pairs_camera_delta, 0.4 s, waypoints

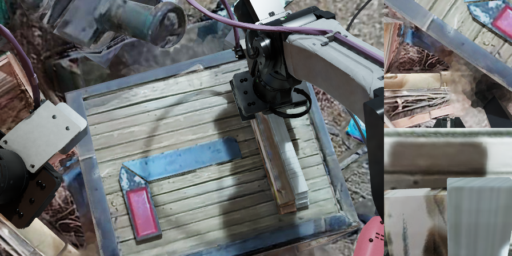R 114 -36 836, -3 29 96, 96 -25 11, 52. L -185 59 629, 16 9 98, 77 61 -18, 1. Camera 799, 0 -33 -95

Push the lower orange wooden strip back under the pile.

R: position x=+0 y=-6 z=-15 rotation rx=+0.5 ry=-0.1 rz=+0.1 grip=+12 | L: position x=+0 y=+0 z=+0 rotation rx=-0.1 ry=+0.0 rz=+0.0 grip=-1
